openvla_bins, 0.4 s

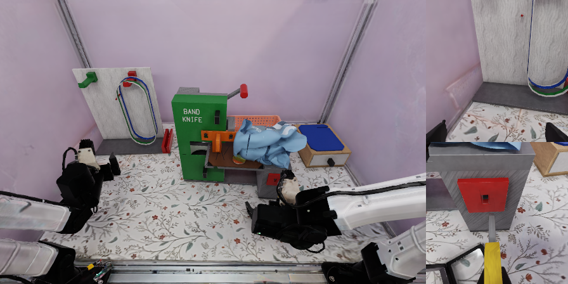R 206 183 612, 10 -6 99, 99 3 -10, 11. L -395 53 699, -27 -58 77, 96 -13 24, 94. Camera 647, -1 -77 -64

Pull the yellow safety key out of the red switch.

161 156 129 99 130 138 0 128 128 128 128 128 128 255
